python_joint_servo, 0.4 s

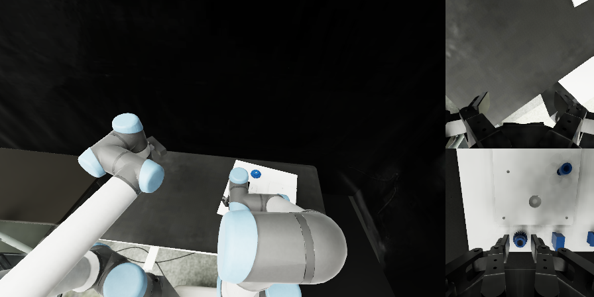R joints -179 -89 139 -140 -90 17, 359 -110 41, 1 0 -100, -27 -96 0, 30. L joints -204 -117 115 -90 -89 18, 335 247 307, 3 0 -100, -68 -74 -2, 85. Camera -127 -43 964, 70 1 -71, 3 -100 3
right.servo_j([-3.121, -1.550, 2.425, -2.451, -1.574, 0.289])
right.gripper.move(0.030)
left.servo_j([-3.569, -2.035, 2.015, -1.570, -1.558, 0.313])
left.gripper.move(0.085)

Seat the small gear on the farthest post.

right.servo_j([-3.121, -1.541, 2.427, -2.458, -1.575, 0.288])
right.gripper.move(0.027)
